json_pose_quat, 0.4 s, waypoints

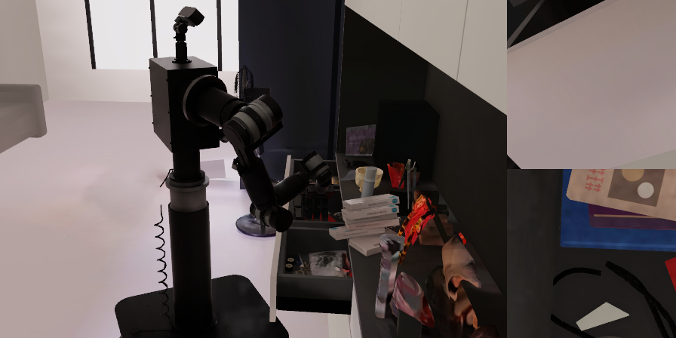R 417 -153 -73, -31 -46 -83, -82 -32 48, 86, tips -110 -50 140, -140 -149 138, -113 -167 136, -88 -186 130. L 484 415 -83, 91 29 -30, 29 -96 -4, 114, tips -112 41 144, -161 174 130, -135 196 130, -109 215 121. Base. Camera -476 -1763 821, 36 87 -34, 92 -38 0
{"right": {"position": [0.417, -0.153, -0.073], "rotation": [0.290, 0.811, -0.507, -0.009], "gripper": 0.086, "thumb": [-0.110, -0.050, 0.140], "index": [-0.140, -0.149, 0.138], "middle": [-0.113, -0.167, 0.136], "ring": [-0.088, -0.186, 0.130]}, "left": {"position": [0.484, 0.415, -0.083], "rotation": [0.102, -0.799, -0.107, -0.583], "gripper": 0.114, "thumb": [-0.112, 0.041, 0.144], "index": [-0.161, 0.174, 0.130], "middle": [-0.135, 0.196, 0.130], "ring": [-0.109, 0.215, 0.121]}, "base": [0.000, 0.000, 0.000]}

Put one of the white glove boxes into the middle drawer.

{"right": {"gripper": 0.097, "thumb": [-0.110, -0.047, 0.142], "index": [-0.148, -0.159, 0.136], "middle": [-0.122, -0.178, 0.135], "ring": [-0.096, -0.197, 0.127]}, "left": {"rotation": [0.102, -0.799, -0.107, -0.582], "ring": [-0.109, 0.215, 0.122]}}
